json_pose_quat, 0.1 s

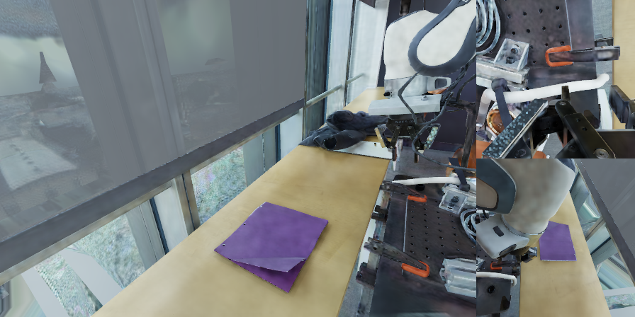R 327 -143 221, -15 0 -99, 98 -8 -15, 45. Camera 316 579 517, 59 -70 -40, -79 -61 -9
{"arm": {"position": [0.327, -0.143, 0.221], "rotation": [0.050, -0.734, -0.675, 0.057], "gripper": 0.045}}

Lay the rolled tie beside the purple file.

{"arm": {"position": [0.308, -0.180, 0.206], "rotation": [0.051, -0.697, -0.710, 0.081], "gripper": 0.046}}
